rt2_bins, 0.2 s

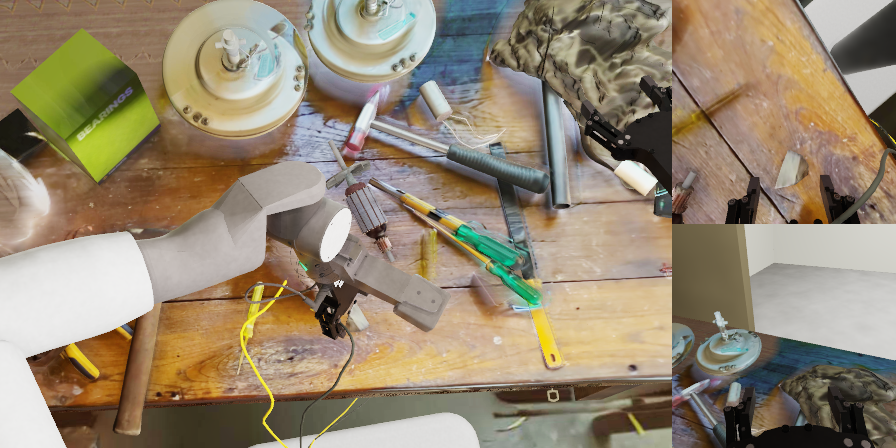R 471 -337 224, 94 25 -24, 26 -97 0, 70. L 324 -5 25, -20 -16 -97, -78 62 6, 57. Camera 100 49 1030, 32 -5 -95, -16 -99 0

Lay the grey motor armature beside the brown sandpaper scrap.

0 128 128 128 128 128 128 0 128 129 147 131 124 121 45
